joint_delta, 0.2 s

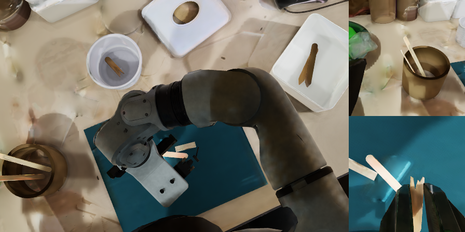R joints -102 -16 94 19 2 -38 72, 176 27 60, -26 -8 -96, -31 95 0, 9. L joints 11 18 79 -40 -23 50 -82, 156 293 182, 92 -31 -25, -31 -95 3, 82. Camera 139 -50 856, 13 2 -99, -41 -91 -7

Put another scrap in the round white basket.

R496503497505502497503491
